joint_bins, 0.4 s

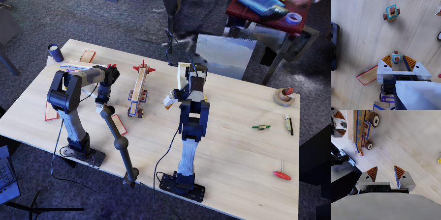R joints 10 113 99 -82 -27 -28, 330 -105 124, -17 41 -90, 57 -70 -43, 71. L joints -2 101 63 -58 -18 -111, 275 295 32, -9 31 -95, 95 30 1, 56. Camera -246 -248 1037, 51 17 -85, 32 -95 0

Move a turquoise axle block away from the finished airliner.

128 128 128 128 128 128 191 128 128 128 128 128 128 151
